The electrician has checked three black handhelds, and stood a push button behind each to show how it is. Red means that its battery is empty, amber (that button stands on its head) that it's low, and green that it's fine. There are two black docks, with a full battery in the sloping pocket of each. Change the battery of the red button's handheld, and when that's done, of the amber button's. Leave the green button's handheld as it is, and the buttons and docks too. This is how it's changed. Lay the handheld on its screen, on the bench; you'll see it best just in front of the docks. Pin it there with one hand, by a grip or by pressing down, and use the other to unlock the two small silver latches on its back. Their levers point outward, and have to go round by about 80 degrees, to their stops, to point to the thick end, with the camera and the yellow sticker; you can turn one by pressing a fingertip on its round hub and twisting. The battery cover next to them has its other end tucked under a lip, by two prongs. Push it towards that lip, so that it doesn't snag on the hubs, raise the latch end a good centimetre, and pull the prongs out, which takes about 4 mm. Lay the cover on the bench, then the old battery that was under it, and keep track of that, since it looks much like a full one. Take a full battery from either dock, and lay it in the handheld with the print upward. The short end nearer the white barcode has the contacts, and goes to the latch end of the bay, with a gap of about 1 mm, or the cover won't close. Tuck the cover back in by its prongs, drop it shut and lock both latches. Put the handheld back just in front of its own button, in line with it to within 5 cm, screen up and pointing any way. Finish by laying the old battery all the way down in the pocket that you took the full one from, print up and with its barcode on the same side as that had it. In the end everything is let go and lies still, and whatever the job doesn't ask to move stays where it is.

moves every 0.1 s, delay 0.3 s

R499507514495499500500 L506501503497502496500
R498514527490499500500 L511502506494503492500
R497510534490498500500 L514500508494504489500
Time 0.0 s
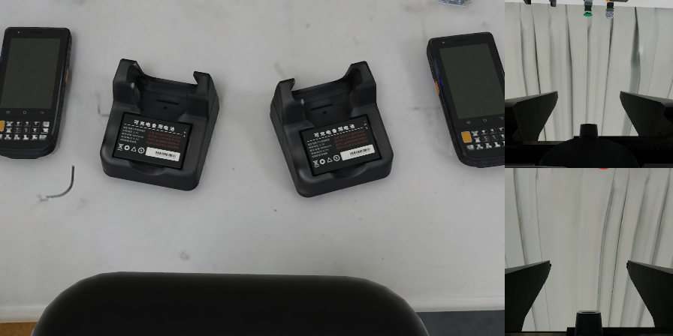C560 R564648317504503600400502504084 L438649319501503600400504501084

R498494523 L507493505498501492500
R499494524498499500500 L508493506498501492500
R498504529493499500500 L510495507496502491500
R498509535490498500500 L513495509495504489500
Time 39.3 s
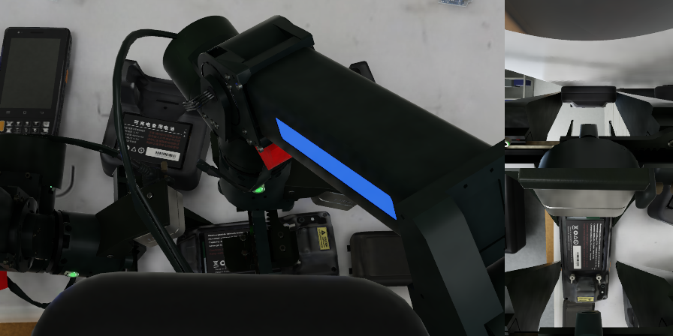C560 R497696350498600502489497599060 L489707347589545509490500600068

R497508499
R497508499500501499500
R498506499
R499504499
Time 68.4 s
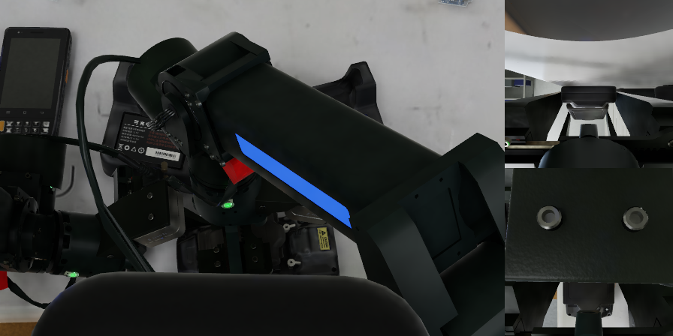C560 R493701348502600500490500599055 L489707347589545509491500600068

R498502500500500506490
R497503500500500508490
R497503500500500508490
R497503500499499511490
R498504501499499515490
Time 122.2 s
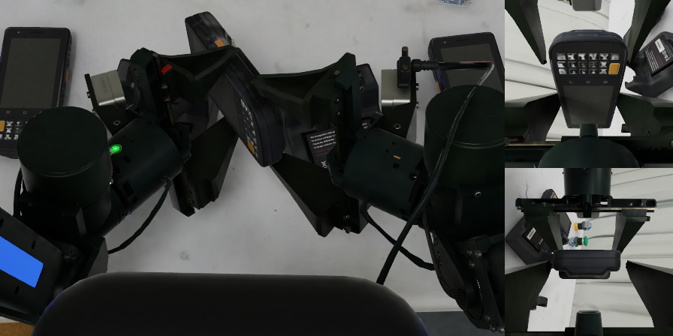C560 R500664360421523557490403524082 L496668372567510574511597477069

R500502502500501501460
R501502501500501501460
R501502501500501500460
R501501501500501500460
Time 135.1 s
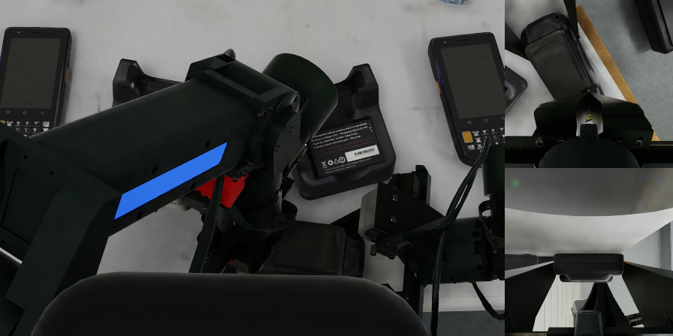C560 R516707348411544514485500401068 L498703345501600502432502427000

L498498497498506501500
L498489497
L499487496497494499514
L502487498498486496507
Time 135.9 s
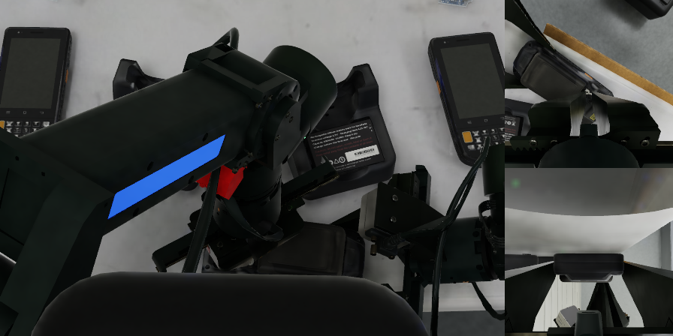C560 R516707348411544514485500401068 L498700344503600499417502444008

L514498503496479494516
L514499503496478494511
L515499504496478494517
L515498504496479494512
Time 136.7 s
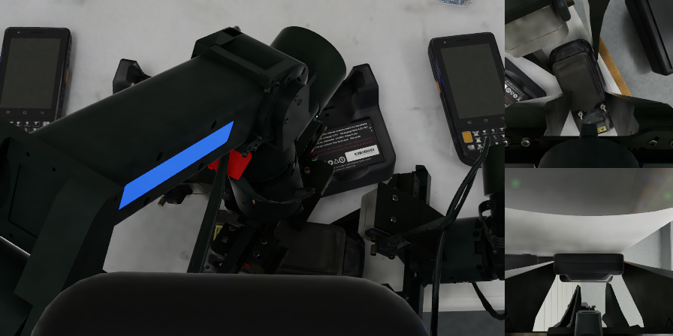C560 R516707348411544514485500401068 L507699347516599496457503410048

L510498502498488496511
L510498502497487496506
L508498502498491497500
L506501502499493497500
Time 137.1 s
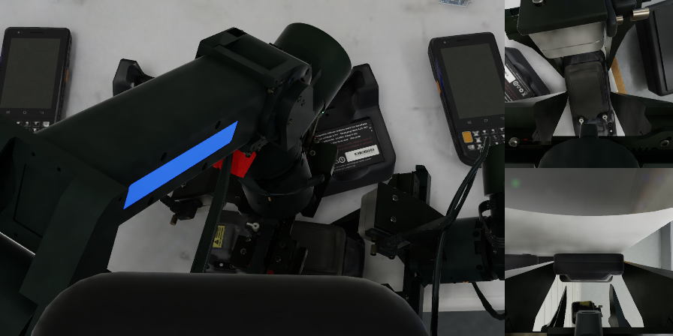C560 R516707348411544514485500401068 L510699348521598497474502404063

L506503501499494497500
L506504501499495498500
L504502500499498498500
L502501499
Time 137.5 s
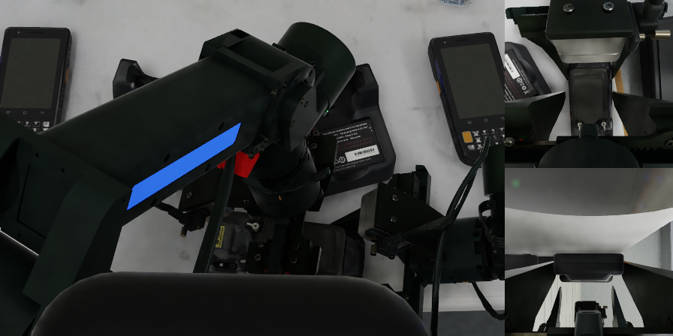C560 R516707348411544514485500401068 L512700349524597498484502401064

L502499500
L501499500
L501498500
L501498500
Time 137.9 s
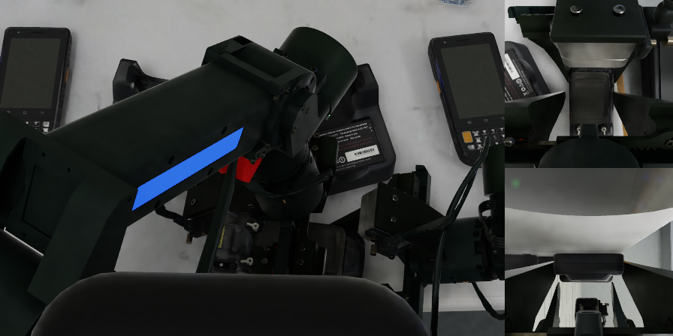C560 R516707348411544514485500401068 L512701348524597498486502401064

hold
hold
hold
hold
L500502500
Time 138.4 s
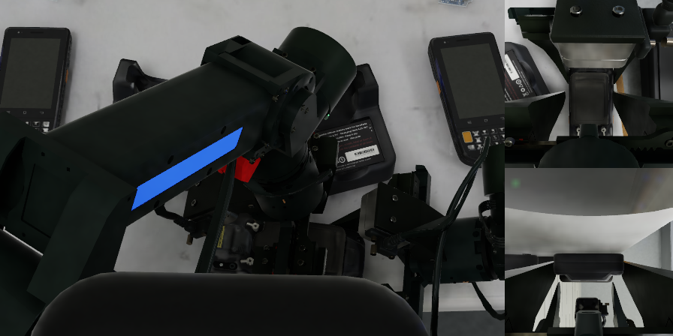C560 R516707348411544514485500401068 L513701348525597498486501401064

L499505500
L499506500
L500507500
L501509499
L500508499
L500506498
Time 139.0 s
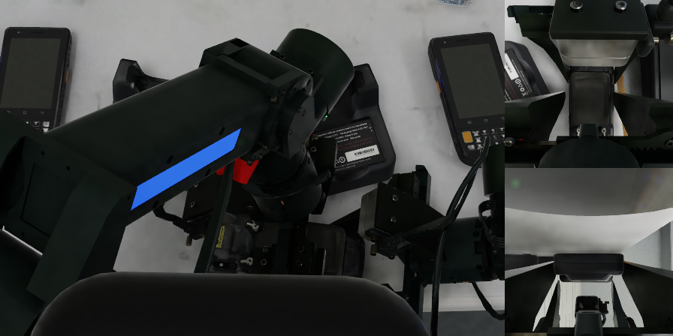C560 R516707348411544514485500401068 L513702349525597498486502401064

L500503499
L500503498
L500503498
L500503499499500501460
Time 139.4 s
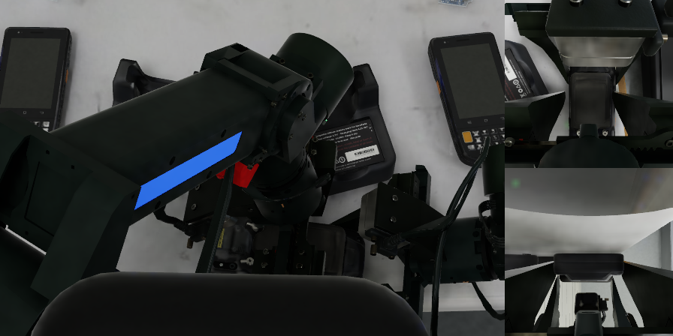C560 R516707348411544514485500401068 L513703349526597498486502401064

L500503499499500501460
L500502501500499500460
L500501500500499500460
L500501500500500500460
hold
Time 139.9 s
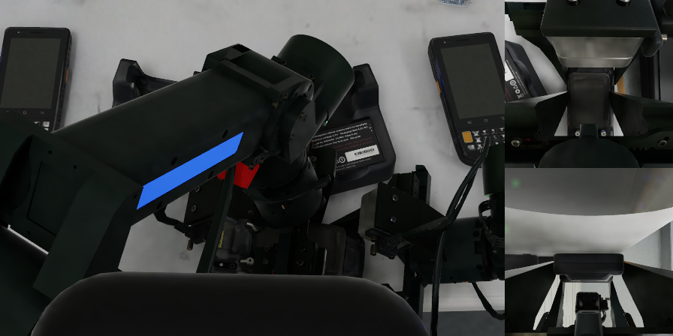C560 R516707348411544514485500401068 L513703348525597497486501401055

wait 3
L501500500500500501490
L503498499501500502490
L502497499502500508490
L502496499502500513490
L502496499502500513490
L501496499502500511490
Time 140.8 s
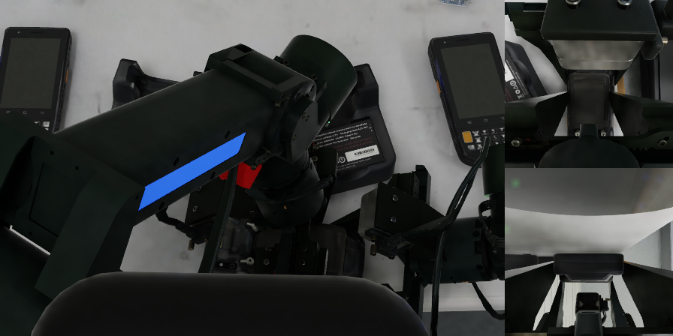C560 R516707348411544514485500401068 L513703348522598498486501401055

L501497499501499509490
L501497499501499509490
L500497499501500506490
L498498499
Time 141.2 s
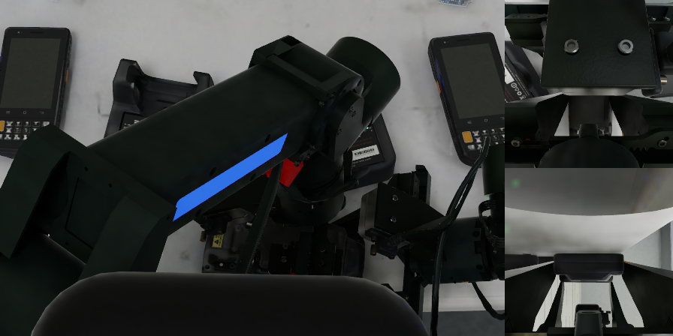C560 R516707348411544514485500401068 L513702348506600500486501401055

L497499500
L496499500
L496498500
L496498500
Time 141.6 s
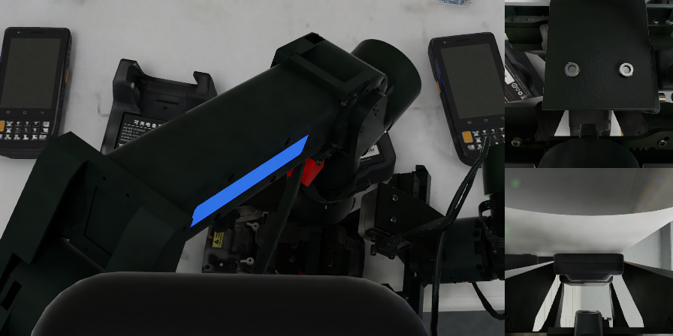C560 R516707348411544514485500401068 L513702348501600501486501401055

L497497500
L498495500
L498490500
L497485500
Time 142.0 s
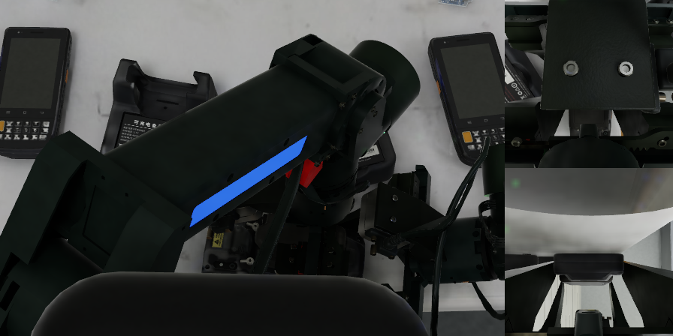C560 R516707348411544514485500401068 L513702348502600501486501401055

L486480501499499497490
L476475502499499493490
L467481504499499491490
L463492504499499492490
L463498503499500493490
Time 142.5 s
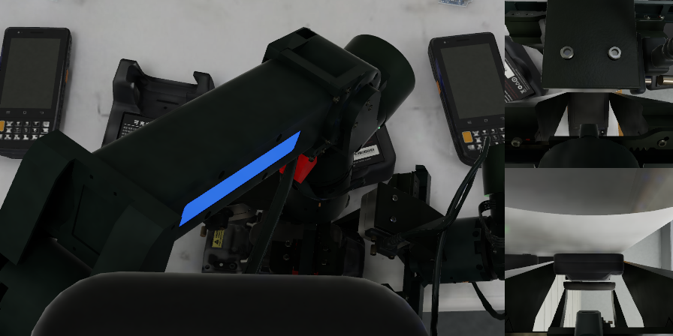C560 R516707348411544514485500401068 L509697348504600500488501401055

L479496502500501495490
L479495503500501495490
L473496502500501494490
L463497503499500493490
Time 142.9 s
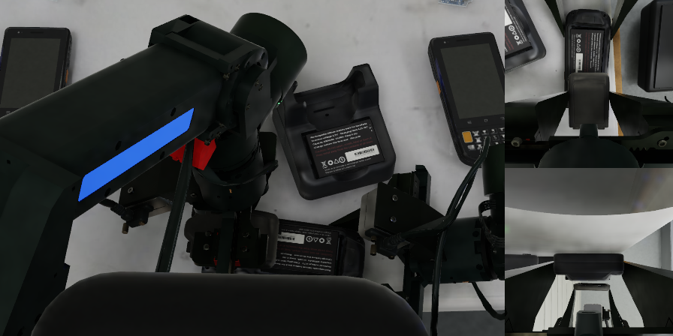C560 R516707348411544514485500401068 L495697349512599499491500400055

L475496504500500495490
L479500503500500495490
L480503500500501494490
L476504502500500495490
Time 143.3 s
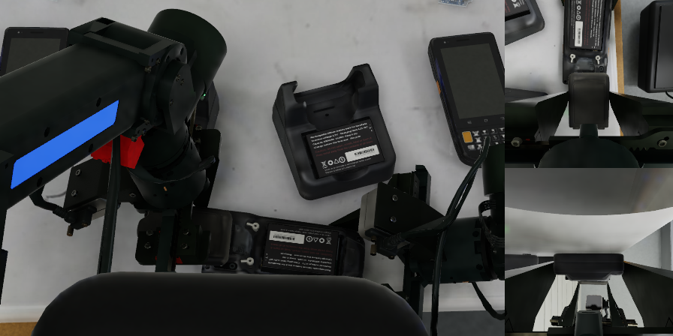C560 R516707348411544514485500401068 L483697350518598499493500400055

L485507503501501497490
L497509501501502498490
L501510499
L500509499
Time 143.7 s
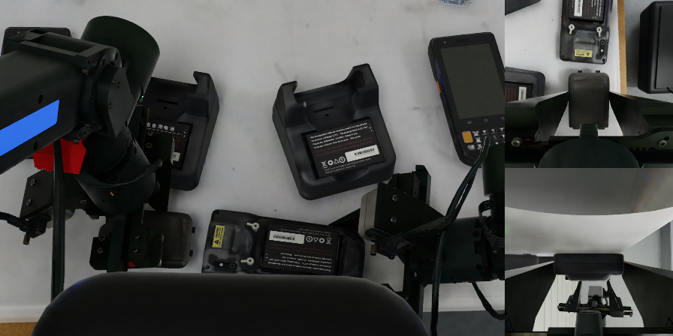C560 R516707348411544514485500401068 L476701350522597499494500400055

L500507500
L500505501
L500504500
L500504500
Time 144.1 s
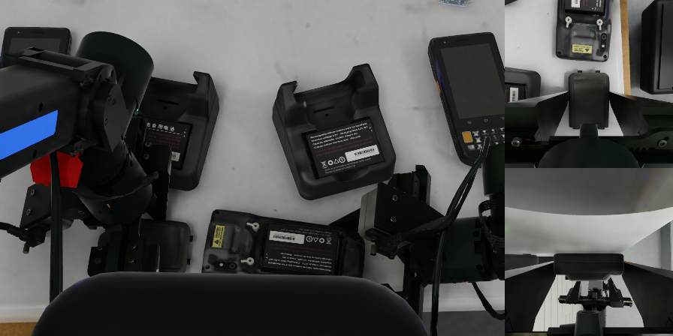C560 R516707348411544514485500401068 L476705350523597499493501400055

L500505500
L500503499
hold
hold
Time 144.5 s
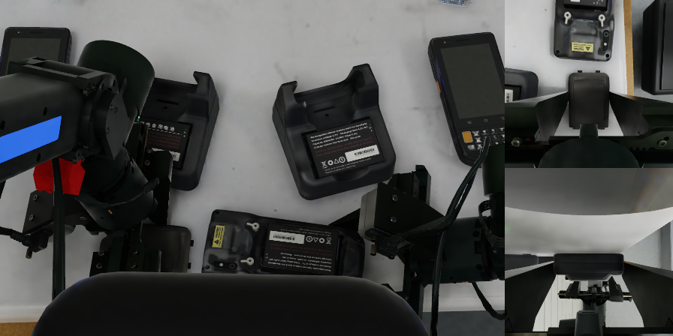C560 R516707348411544514485500401068 L476708350524597499493501400055

hold
L499500498
L499500499
hold
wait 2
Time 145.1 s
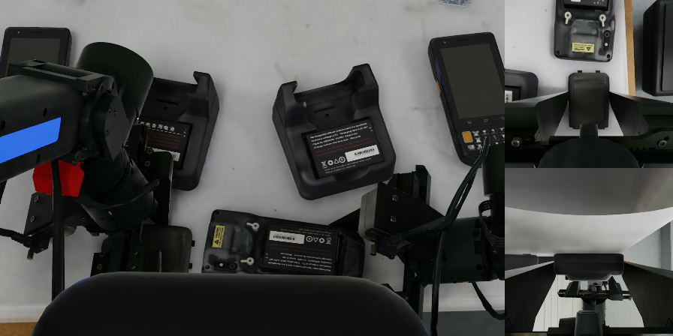C560 R516707348411544514485500401068 L476708350524597499493501400055

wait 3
L499499499500500500514
L499499499500500500514
L500480500500500500509
L503460502
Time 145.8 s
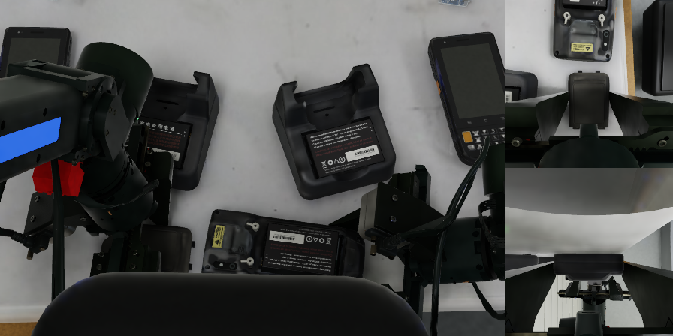C560 R516707348411544514485500401068 L476708350524597499492501400055

L517461502502500502500
L531475500502501505500
L532489496500501505500
L532494497501500505495
